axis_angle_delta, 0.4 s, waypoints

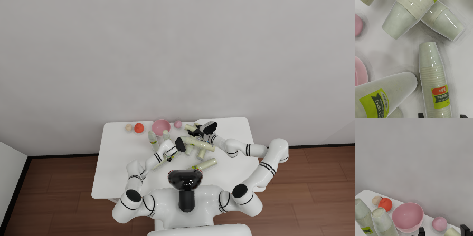R 456 -78 324, 67 50 -55, 54 -83 -10, 59. L 376 103 95, 25 11 -96, -91 -31 -27, 59. Camera -124 31 1406, 52 -1 -85, -5 -100 -2

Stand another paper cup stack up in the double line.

right position: 0.8 -2.4 1.3; rotation: -0.07 0.34 -0.94 4.0; gripper: 6.0
left position: 0.2 -1.7 0.4; rotation: -0.15 0.11 0.98 11.1; gripper: 6.0
